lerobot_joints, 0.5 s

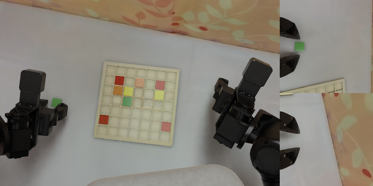R joints 3 -21 17 -121 -75 47 -75, 401 -191 67, 52 -16 -84, -31 -95 -1, 33. L joints 27 48 1 -130 81 53 47, 289 282 32, 42 -2 -91, -6 -100 0, 37. Camera 169 27 1013, 18 3 -98, 14 -99 0
{"right_j1.pos": 3.5, "right_j2.pos": -21.2, "right_j3.pos": 16.8, "right_j4.pos": -121.5, "right_j5.pos": -75.3, "right_j6.pos": 46.5, "right_j7.pos": -74.8, "right_grip.pos": 36, "left_j1.pos": 27.2, "left_j2.pos": 47.5, "left_j3.pos": 0.5, "left_j4.pos": -129.6, "left_j5.pos": 80.8, "left_j6.pos": 53.0, "left_j7.pos": 46.8, "left_grip.pos": 40}

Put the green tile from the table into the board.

{"right_j1.pos": 3.5, "right_j2.pos": -21.2, "right_j3.pos": 16.8, "right_j4.pos": -121.5, "right_j5.pos": -75.3, "right_j6.pos": 46.5, "right_j7.pos": -74.8, "right_grip.pos": 37, "left_j1.pos": 25.7, "left_j2.pos": 47.0, "left_j3.pos": -1.6, "left_j4.pos": -127.4, "left_j5.pos": 78.4, "left_j6.pos": 52.5, "left_j7.pos": 45.1, "left_grip.pos": 40}
